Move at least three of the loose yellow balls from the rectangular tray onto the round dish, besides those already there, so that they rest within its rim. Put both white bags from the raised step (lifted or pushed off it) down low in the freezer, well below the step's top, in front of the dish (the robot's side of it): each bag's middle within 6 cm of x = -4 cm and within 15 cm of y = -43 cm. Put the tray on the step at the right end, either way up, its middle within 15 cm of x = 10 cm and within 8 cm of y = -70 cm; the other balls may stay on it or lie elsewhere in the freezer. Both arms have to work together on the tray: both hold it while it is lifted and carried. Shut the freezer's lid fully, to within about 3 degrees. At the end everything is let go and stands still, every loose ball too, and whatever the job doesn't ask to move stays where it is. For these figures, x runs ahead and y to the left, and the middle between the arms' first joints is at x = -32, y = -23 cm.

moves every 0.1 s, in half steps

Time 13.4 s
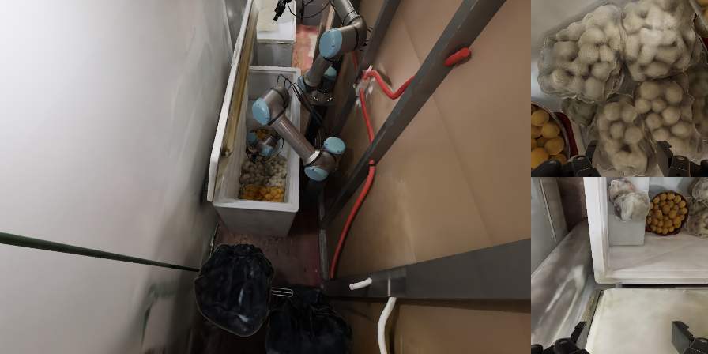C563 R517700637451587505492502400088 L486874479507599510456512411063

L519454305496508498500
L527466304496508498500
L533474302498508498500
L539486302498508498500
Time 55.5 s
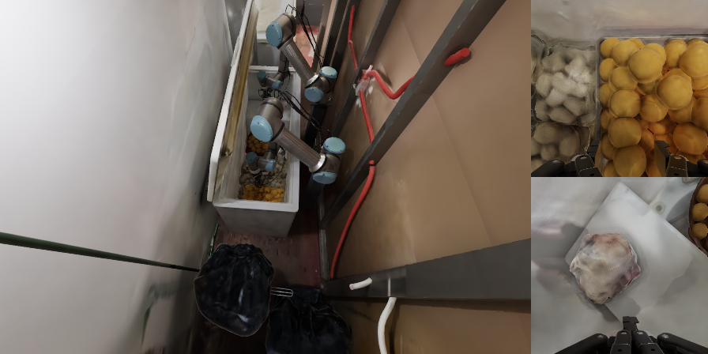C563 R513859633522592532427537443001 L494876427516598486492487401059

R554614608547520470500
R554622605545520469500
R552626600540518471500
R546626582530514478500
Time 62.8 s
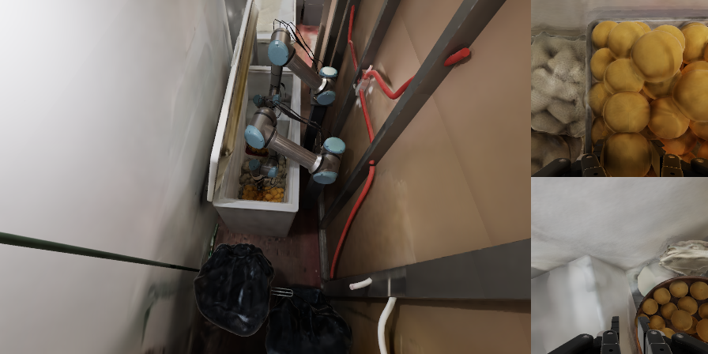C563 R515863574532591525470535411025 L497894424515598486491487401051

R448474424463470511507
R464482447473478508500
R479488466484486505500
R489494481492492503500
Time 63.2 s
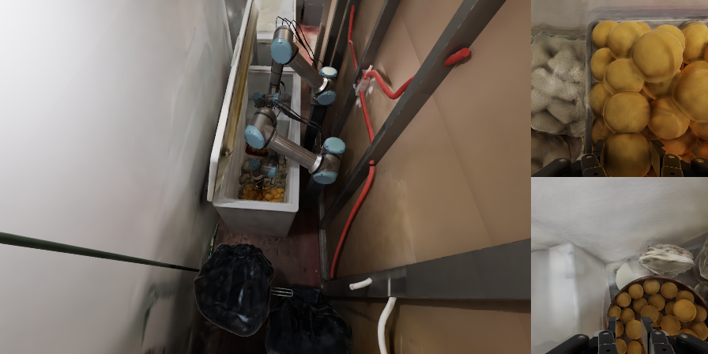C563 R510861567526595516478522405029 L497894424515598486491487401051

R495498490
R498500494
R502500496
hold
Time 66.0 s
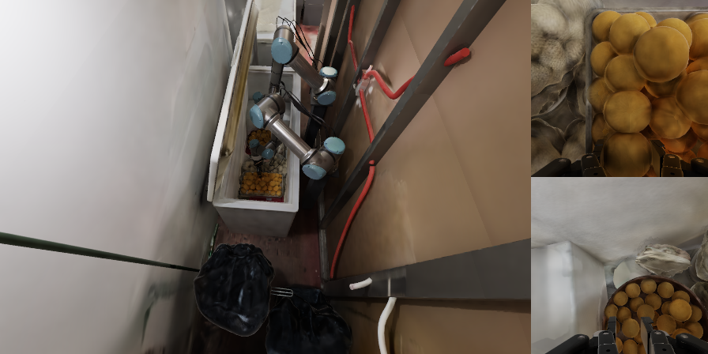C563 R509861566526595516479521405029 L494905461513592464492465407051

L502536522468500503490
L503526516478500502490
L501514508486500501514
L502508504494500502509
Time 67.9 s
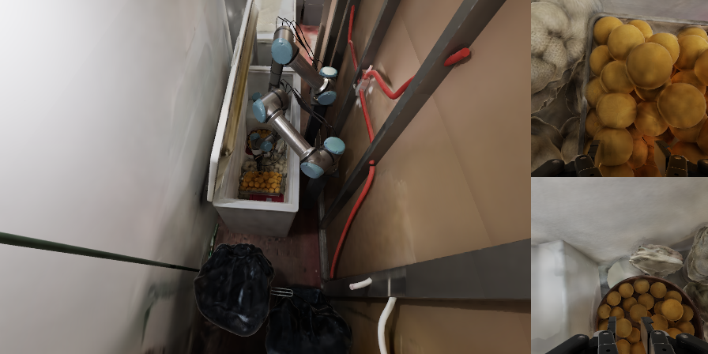C563 R508861562526596512479517404030 L494897464512587453492453412059

R461530357466498499515 L495364415510498495492
R456534338462498499515 L499374390517496489492
R453536328460498499512 L503402364527492482480
R454540324458498499512 L508426348534488477480
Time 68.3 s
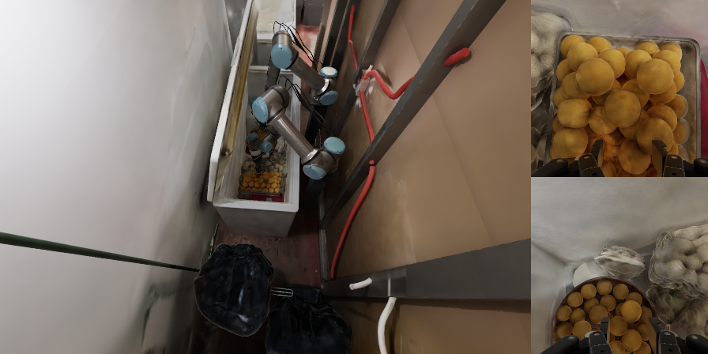C563 R502865543526597497480502402044 L493883452517589458492459409052

R456544322458498499510 L513446336540486471473
R458548320460498499509 L515460331545486467476
R462554320460498499508 L519486335542488471477
R466558323462496499507 L523508339540490473481
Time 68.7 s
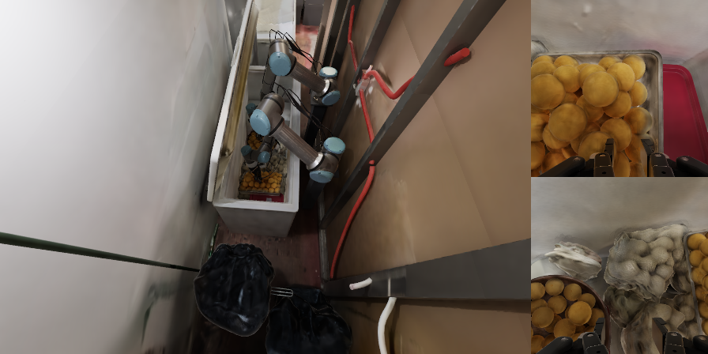C563 R497871522526595481481486403053 L495878431531591474493475403029

R470564323464496499505 L524528369529492482489
R471570325466498499500 L524542396519494489493
R475576328468498500500 L517538431512496495500
R479580330468498500500 L511528461506498498500
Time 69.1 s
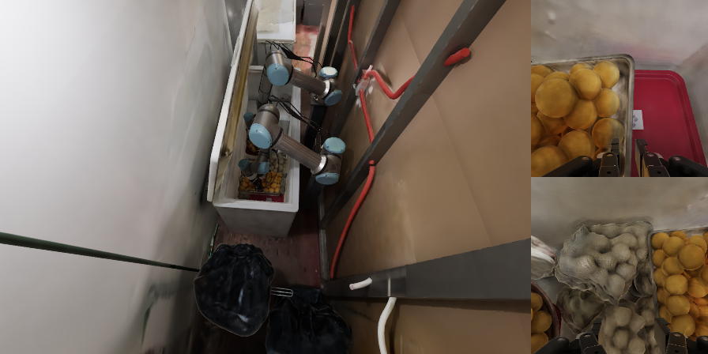C563 R493879501526591468482471406058 L498881418537591484494485401020

R481584330468498500500 L504516480
R483586332470498498500 L501508490
R492596343474498498500 L498504496
R501604354478498498500
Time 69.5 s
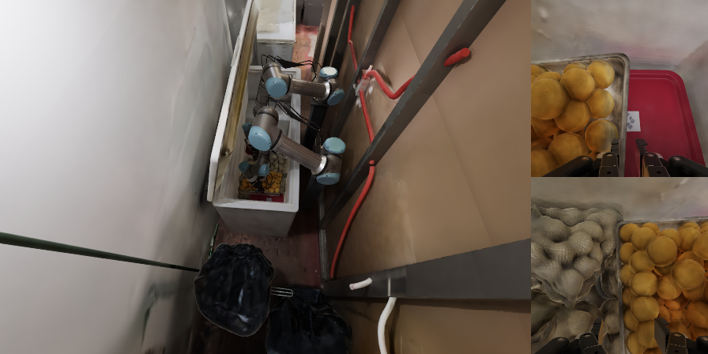C563 R491889481527586457483460410058 L499883416537591485495486401020

R511600383484498499500
R517592409490500499500
R517566441
R513544465
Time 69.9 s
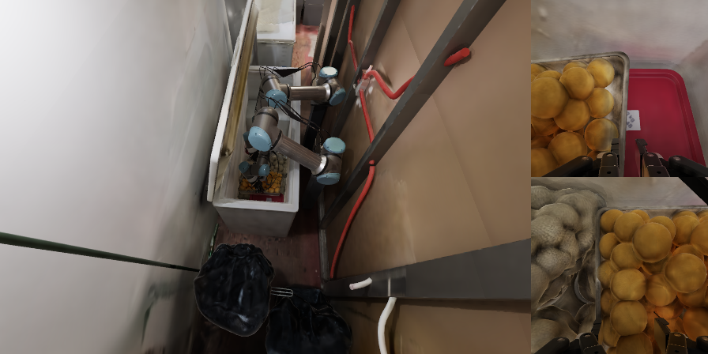C563 R492900469527584452483455412058 L498883416537592485495486401020

R509526483
R507514492
R504508496
R502504498
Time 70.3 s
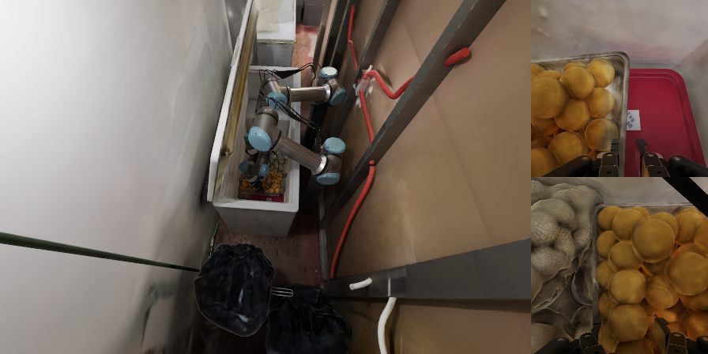C563 R493902468527583452483455412058 L498883416537592485495486401020

hold
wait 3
R505510492 L502512500
R507520487 L504526498498502498500
R510528481 L508534497
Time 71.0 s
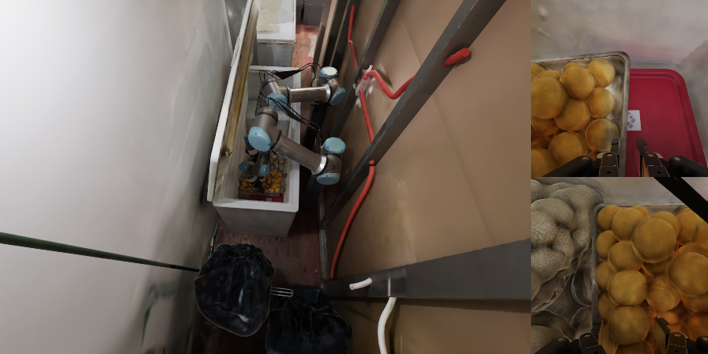C563 R493903467527583452483455412058 L499884416537591485494486401020

R510530481 L510540497
R510530481 L512538495
R507528483 L512534495
R505520486 L508526495
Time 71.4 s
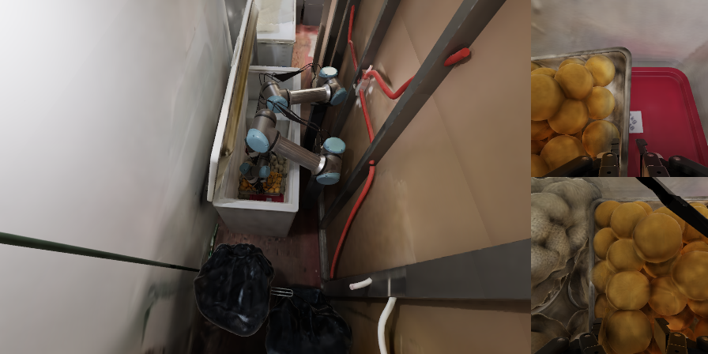C563 R494907464527583452483455412058 L500888415538591484494485401020

R503514492 L506518496
R502508494502502500460 L504512500500500500480
R500504498502502500460 L504510504500500500480
R500502498502502500460 L502508504500500500480
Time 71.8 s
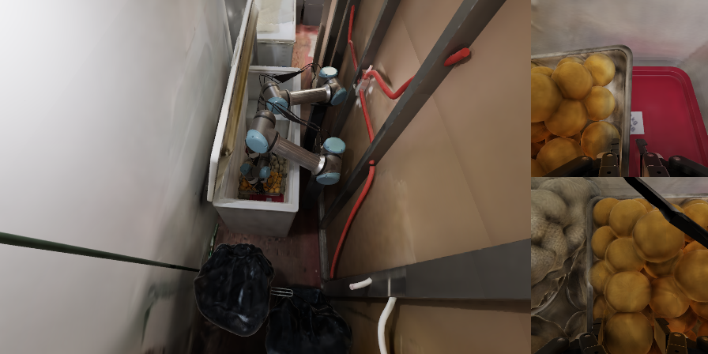C563 R495908464527584452483455412054 L501890415538591484494485401015

L502506504
R500500500500500500460 L502504502500500500490
R500500500500500500460 L502502500500500500492
R500500500500500500460 L502502500500500500492
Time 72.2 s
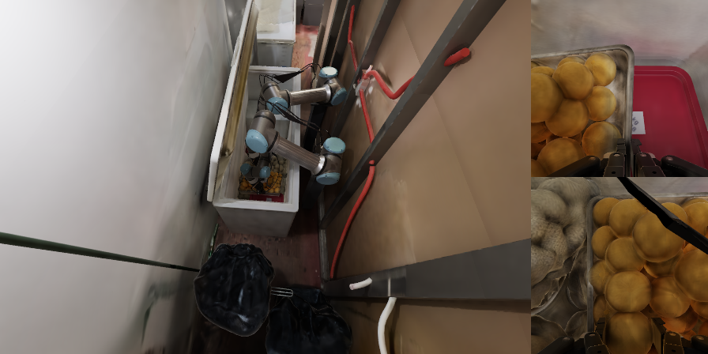C563 R495908464527584453482456412051 L501890416538591484494485401009

R498482506502500500490 L500490506504500500492
R495464514506498502490 L499478510508500501492
R494438532512498503490 L496462526514500501492
R490416549516498503490 L495448542518498501492
R488404571518498503490 L493440562520498502492
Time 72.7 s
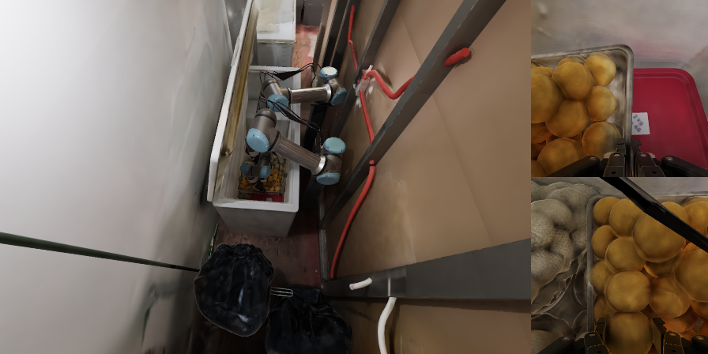C563 R494903467527586456483460410051 L501887418538592488494490401008

R489398587520498504490 L494436580520498502492
R490398606520498502490 L494440598520498504492
R493402620520496504490 L497442612520498504492
R496412634520496502490 L502452629520498504492
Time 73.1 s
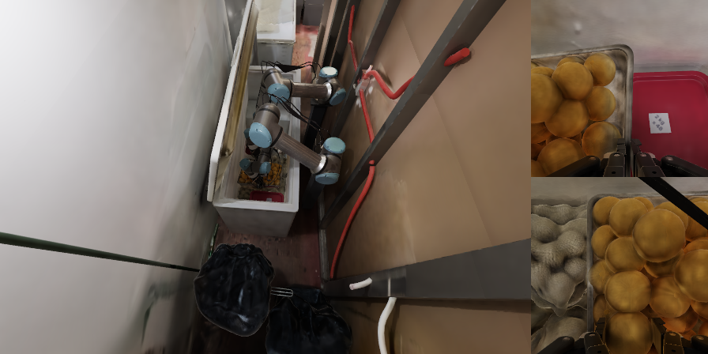C563 R493892479526590464484467407051 L500880429537593496495498400008

R501422646518498503490 L505460643520498504492
R506434659518498503490 L510472655520498504492
R509444667518498503490 L513480664520498502492
R513452672516498501490 L515486670520498502492
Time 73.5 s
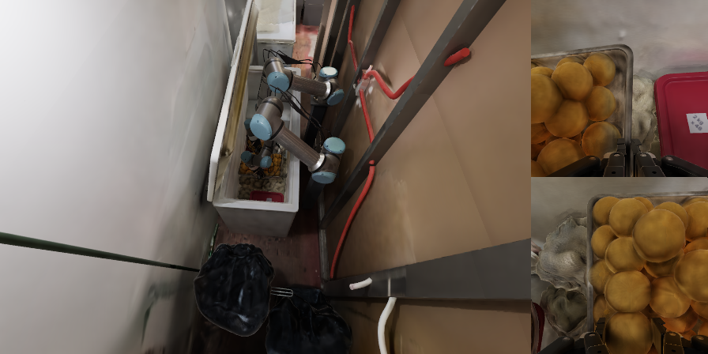C563 R494884497526592472485475404051 L501876447536593504496506400008

R512458675516498501490 L517490674518498501492
R514460676516498501490 L518492676518498501492
R516462678516498501490 L520496678518498501492
R516464678516498503490 L520498680518498501492
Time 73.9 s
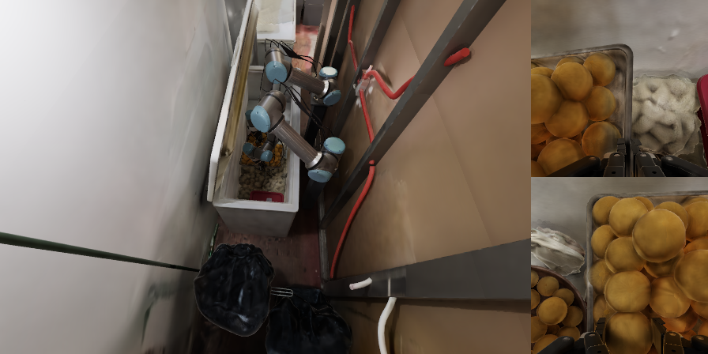C563 R496879519525594478486481403051 L504875468536593511496513401008

R516466678516498503490 L520498680516498503492
R516468678514498503490 L520498680516498503492
R516470678514498503490 L520500680514498503492
R516474678512498501490 L520500682514498501492
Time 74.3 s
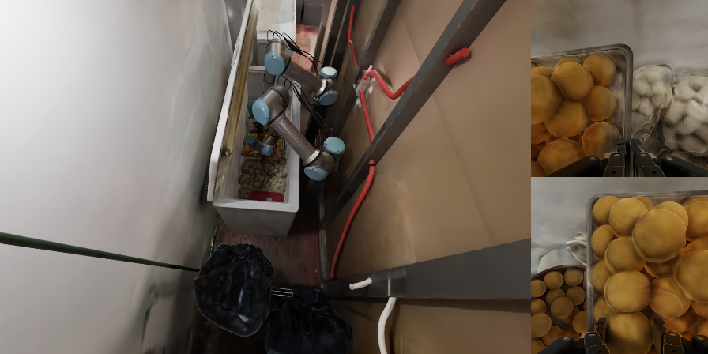C563 R498876540524596484487487402051 L506875489535592516497519402008

R518478678510498501490 L520500682512498501492
R518482678508498501490 L520502682510498501492
R518486678508498501490 L520502682508498501492
R520488678 L520504684508500501492
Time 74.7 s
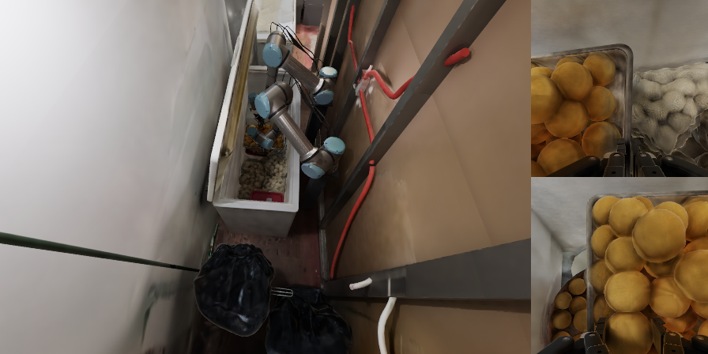C563 R500874561524596489488491401051 L508876510534592520498523403008

R520490680 L520504684506500500492
R520492680 L520504684506500500492
R522494678504500500490 L522504684
R522496676 L522504680506500500492
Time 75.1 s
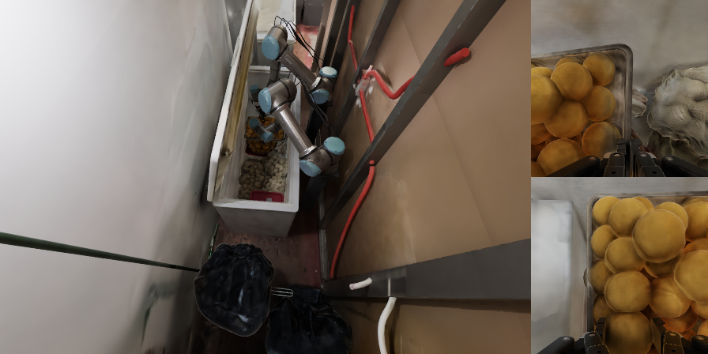C563 R502874583524597490488493401051 L511876532534591522497524403008

R521496674 L522504678
R520500660 L519508664
R517506646502500502490 L516512650
R513514617 L513518621
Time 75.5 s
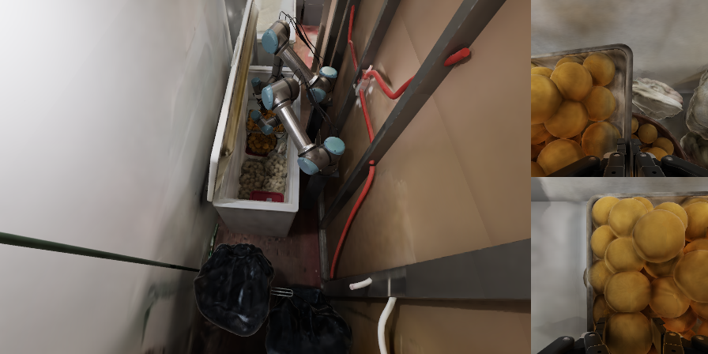C563 R504874603524597491488494401051 L513878552534591523497526403008

R511520593 L510522597
R507518563 L507518567
R505512539 L505512542
R502506520 L502506524
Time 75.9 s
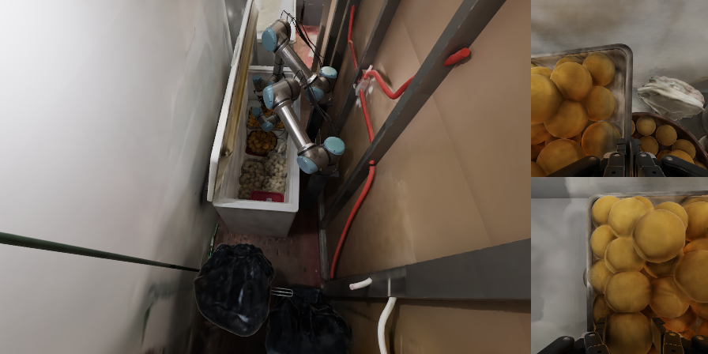C563 R505876611523597492488495401051 L514880561534591524497526403008

R501502510 L501502514
L499500508
L500498504
hold
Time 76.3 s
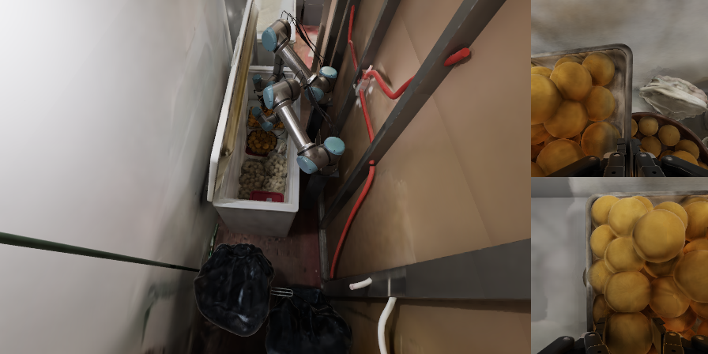C563 R505876613523597492488495401051 L514881562534591523497526403008

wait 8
R502508498 L500504502
R502514498 L498510502502500502492
R504522500498500504490 L498518502502500504492
R504526500 L498522504500500506492
R502522500 L496516504
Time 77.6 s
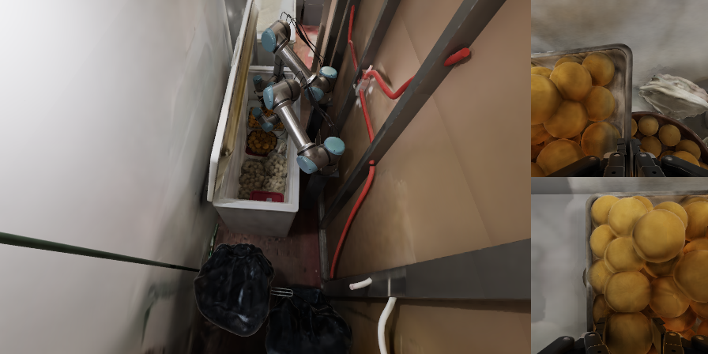C563 R505879613523597492488494401051 L514883562533591523497526403008

R502514500 L496510502
R502508498498500502514 L496504502
R502504498498500502511 L496500502
R500502498498500502511 L496498502
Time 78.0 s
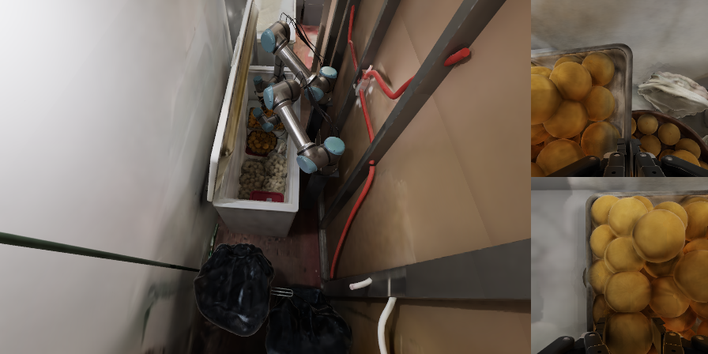C563 R505880613522597491488494401051 L514884562532592523497525403008

R502500498498500500511 L496496502
R502500498500500500508 L496496500
L498496498
L498496498
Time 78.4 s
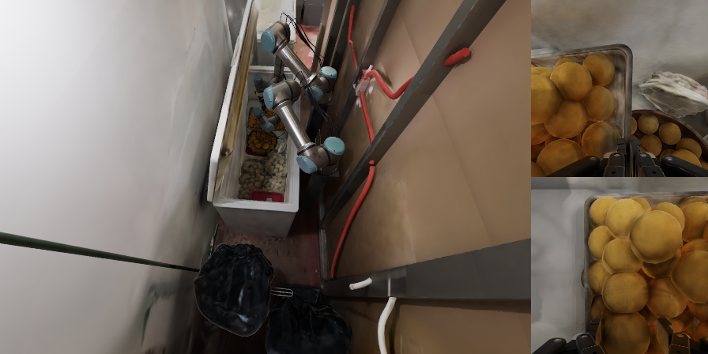C563 R505880613521597491488493401062 L514884563532592523497525403008

L498496498
L498498498
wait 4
R494478502
R490458503
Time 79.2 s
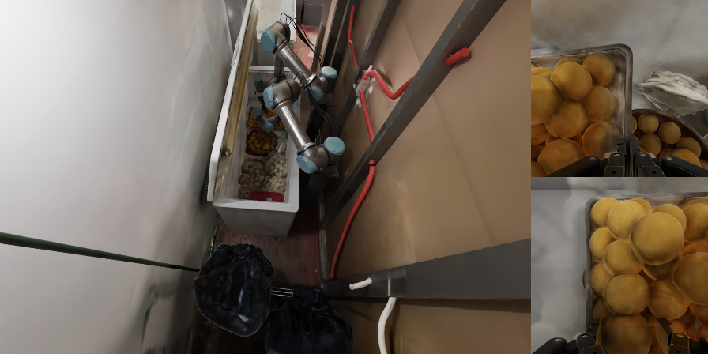C563 R505880613521597491488494401061 L514884562531592523497526403008

R487418511504498502500
R487386517508498503500
R496358528517496507500 L501500516
R503340536527494510500 L503500532
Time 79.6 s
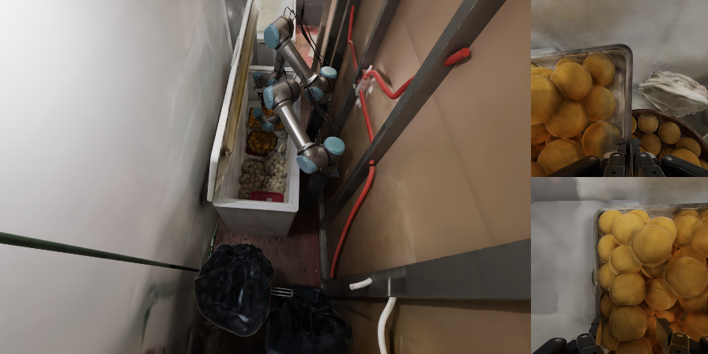C563 R504868615520598495489497401061 L514884562532592523497525403008

R513330541533492513500 L506500553
R517324545537492515500 L509500569
R523322544535492513492 L510504575
R525320542531492512492 L512504581
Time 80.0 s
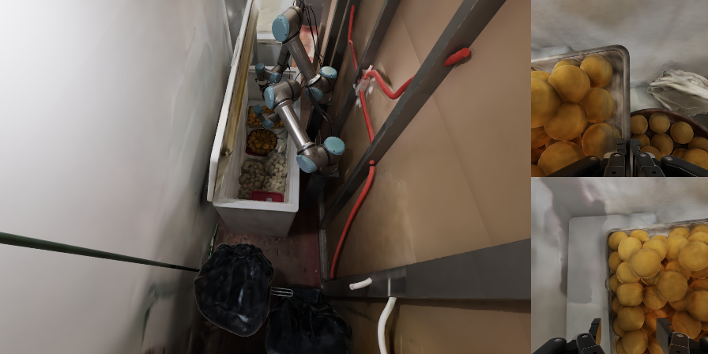C563 R506847620515598509492511401061 L514883570531592523497525403008

R529320538521494510479 L512504583
R531318535515496507479 L511504585
R536318531506498504469 L511504585
R536318529500498504470 L512504583
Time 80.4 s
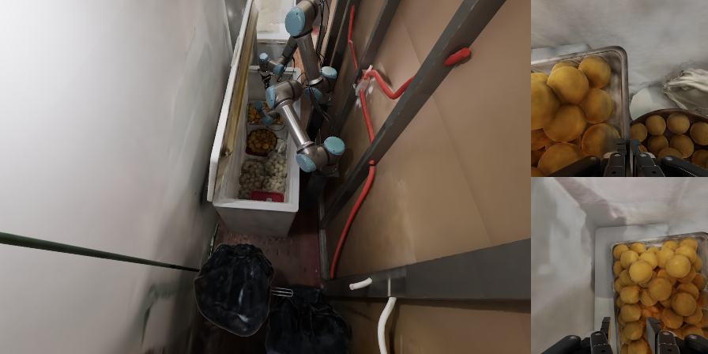C563 R509825624511598517493518402041 L515883580531592523497525403008

R536322525496500502466 L510508573
R536326523494500502468 L511510563
R533350519494500502473 L509510539502502500514
R527370518494500502478 L507510519500502500510
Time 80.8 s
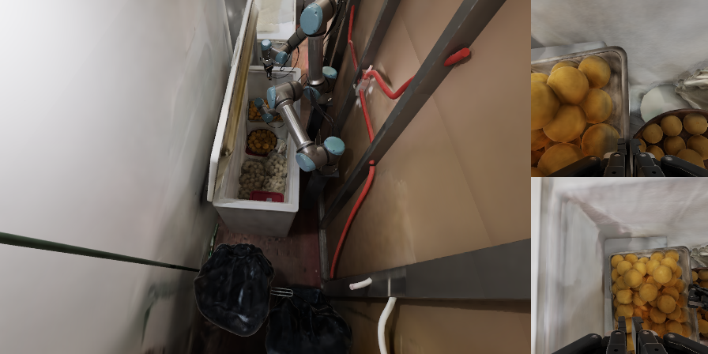C563 R513805627511598515493516401009 L516884587531592523497525403008

R519410512496500502490 L506508506500502500510
R511442509496500502493 L504506500500500498510
R506468504 L504506500
R502482504 L504506496
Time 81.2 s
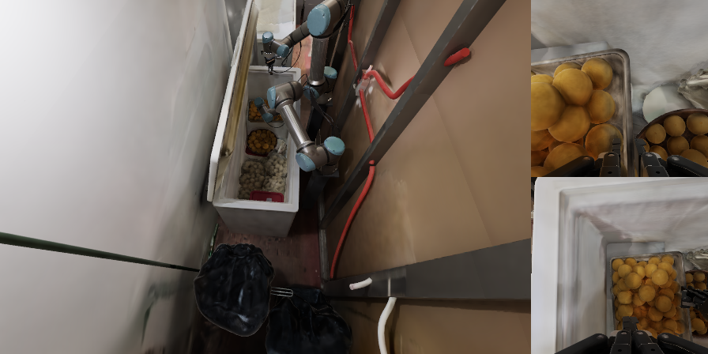C563 R515797628510599513493514401001 L516884588531592524497526403017

R500490502 L504508496
R498494502 L504508494
R498496502 L504508494
L502506496
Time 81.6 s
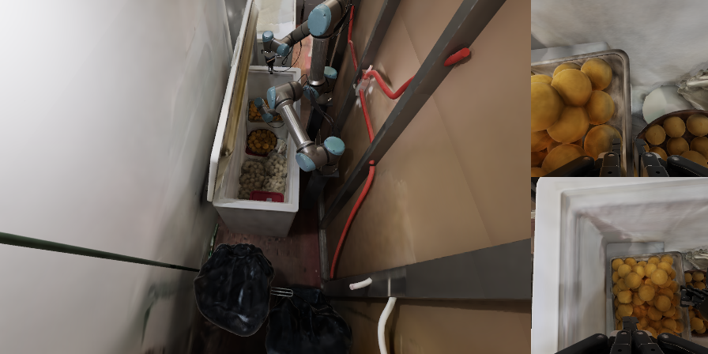C563 R515795628510599513493513401001 L516884588532592524497526403017

L502504498
hold
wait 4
L493478491
L485460483500502502500
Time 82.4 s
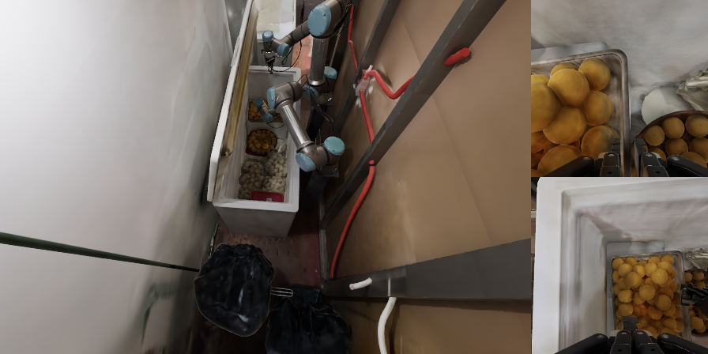C563 R515795629510599513493514401001 L516885587532592523497525403017

L471422460498502504500
L456388440495500508500
L449362412493500510500
L446348392491500511500
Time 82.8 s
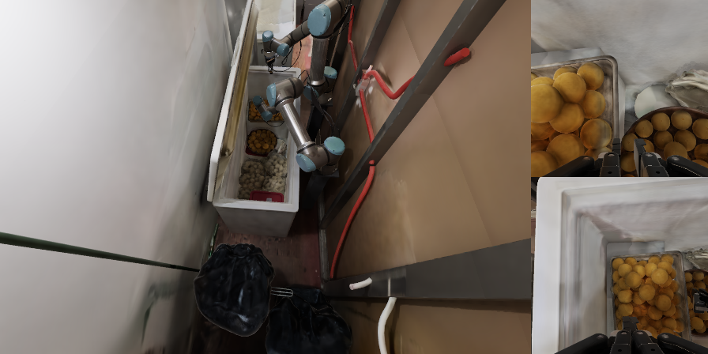C563 R515795629510599513493514401001 L512873581530593521496524403017

L448340372489500513500
L451338360489502513500
R505484516500504500500 L455340352489502513500
R509468535500508500500 L460342346491504515500
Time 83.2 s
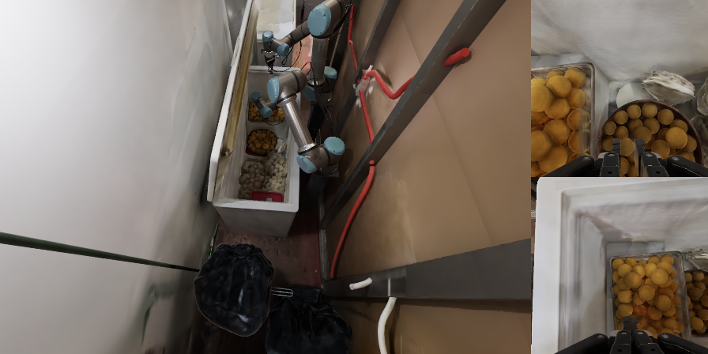C563 R515795629510599513492513401001 L506854565525595517495519402017

R513434565502516502500 L468344341491506517500
R513402593504520504500 L474346340492510521500
R512374607506524506500 L485346336492518527500
R511356615507524509500 L493348335492526531500
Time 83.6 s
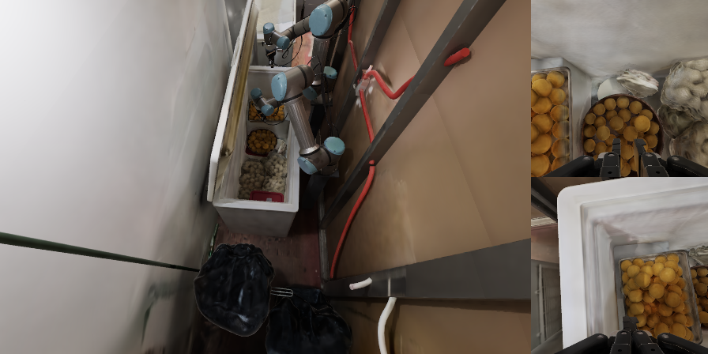C563 R517786638510599513485514402001 L503836546518598513489515402017

R505340613509522511500 L501348334489536537500
R502330608509520513500 L505350330487544541500
R496320598511516513500 L510356326479550538500
R493314590511514513500 L514360325473554536500
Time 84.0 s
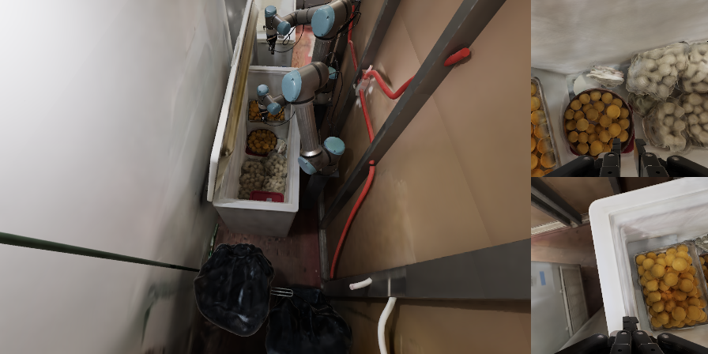C563 R517766651507599516476517404001 L503818526503600505471506404017

R490310577511510515500 L518366321466552523500
R487306567511508515500 L520370317459548511500
R482302555511506515500 L526370319456538497500
R478298544511504517500 L532368322457528487500
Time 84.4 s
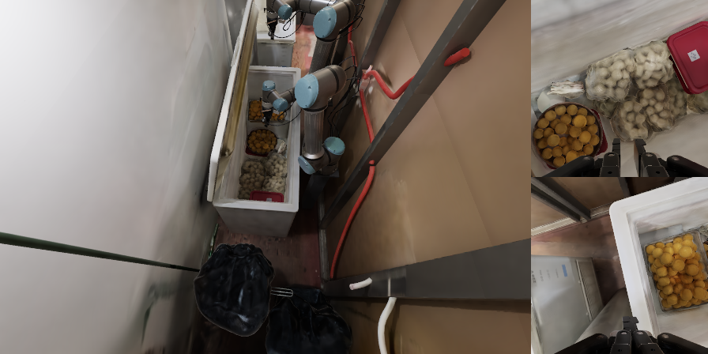C563 R515744660502598520471520406001 L506803504497599489453489412017

R474296530511502517500 L538364324459512483500
R471296518511500519500 L543358329463498481500
R466296503511496519500 L547354333469484486500
R461298491511494519500 L551352335473472488500
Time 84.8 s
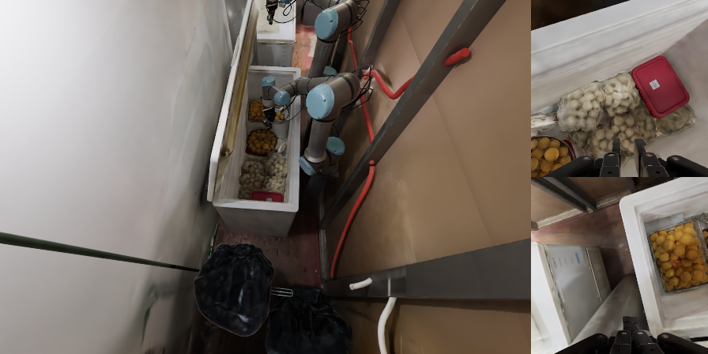C563 R512720662495597524470521407001 L511786483504596474451479416017

R456300476508492521500 L551352335473462490500
R451302464506490521500 L551352335473454490500
R446308450504488522500 L551350337469450486500
R441312437502486524500 L551348339467448483500
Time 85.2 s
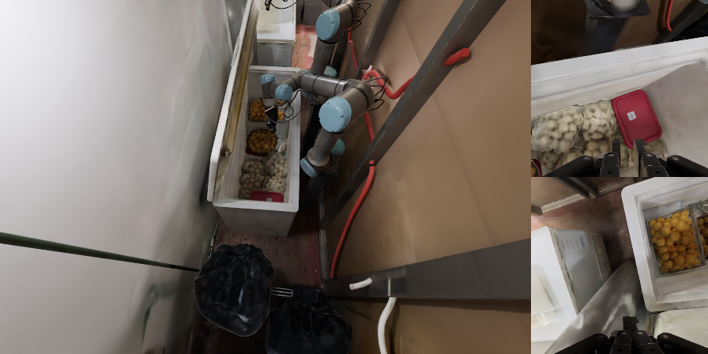C563 R506697659486595526471521407001 L517769464514592464465471411017

R434322421498484526500 L554342344468450477500
R429330408496480526500 L556338348466450475500
R422344396490478525500 L561332356466452471500
R415356385486476525500 L565330363466452467500
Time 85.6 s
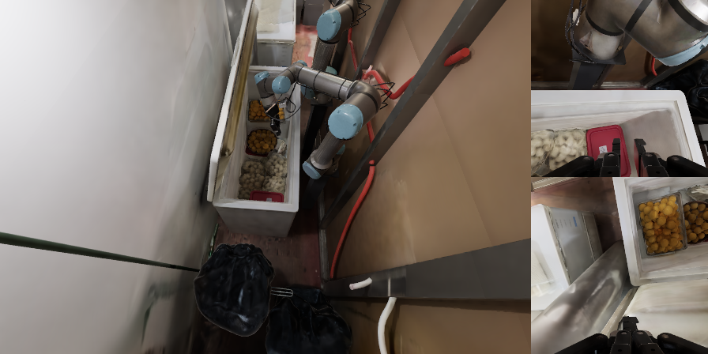C563 R497676649474594523477517404001 L523750445532584456480460410017

R407374374482474525500 L568324371469454465500
R402390366478472526500 L572322377469456463500
R411414377476474522500 L575318385471456460500
R422434390479476518500 L579316392471458460500
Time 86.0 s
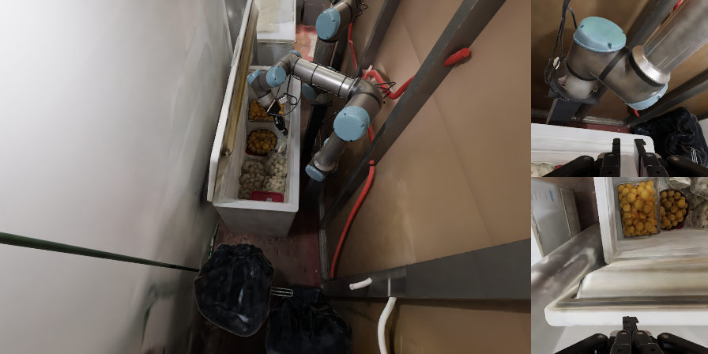C563 R486663634463592512486507401001 L531729430552571453490451413017

R446456424483484513500 L578316402473460458500
R466474451489490507500 L577318410475462460500
R480484472494494506500 L572332423479466462500
R491492485 L567344435483468465500
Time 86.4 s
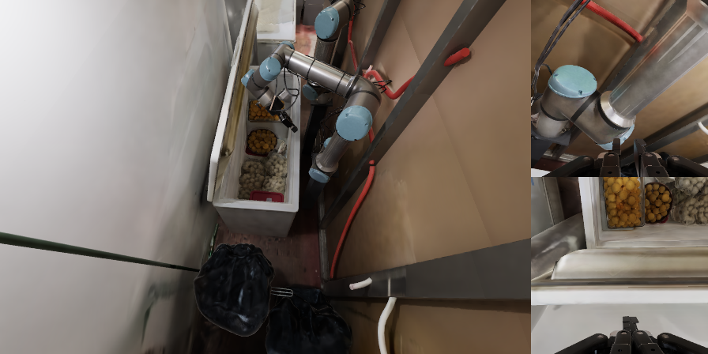C563 R481659626459591504491501400001 L540708419570556456494443418017

R494494494 L548386456488476475500
R498496496 L532424470493484483500
R498496498 L517458483497492490500
L509478493498496496500
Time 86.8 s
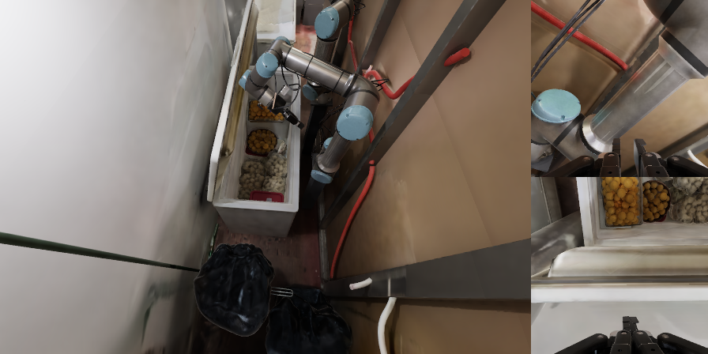C563 R480659626458591503492500400001 L545697415578548460496440420017

L504490496
L502494498
hold
hold
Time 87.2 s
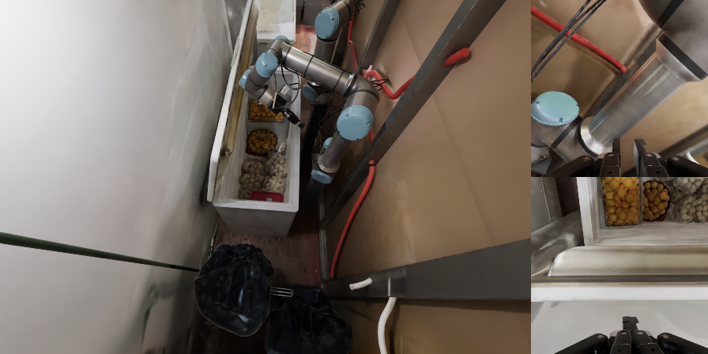C563 R480659626458590503492500400001 L545696414579547460496440420017

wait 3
R478506494500500496500
R455512486501500492500
R416524469499502486500
R383532455500502480500
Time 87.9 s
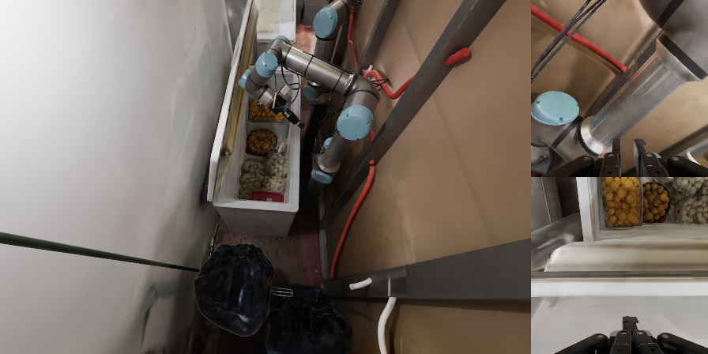C563 R476660624460592504492501400001 L545696414579548460496440420017

R384552421498502470500
R394566391497502460500
R426586374496500452500
R454598366496500448500
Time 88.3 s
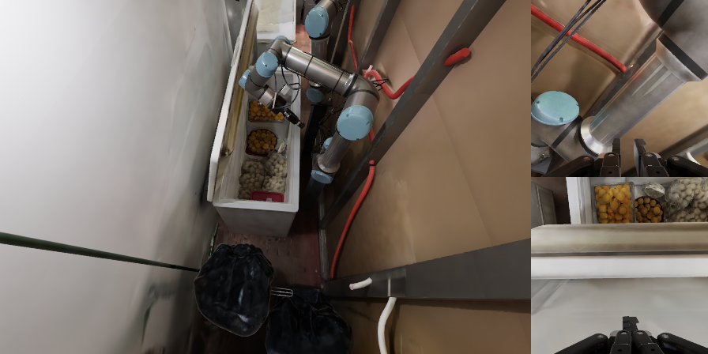C563 R463667613475597503491500400001 L545696414578548460496440420017

R479610386496500452500
R495618407497500456500
R509612433497500464500
R520604451498500470500
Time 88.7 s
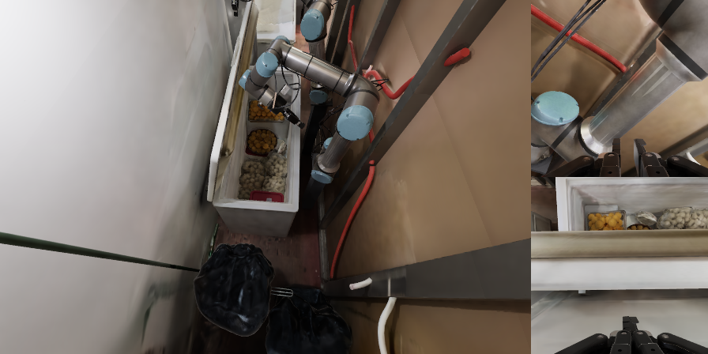C563 R461680601493600501492501400001 L545696414578548460496440420017

R531582468498500480500
R540558479499500488500
R549538486499500492500
R559526489499500492500
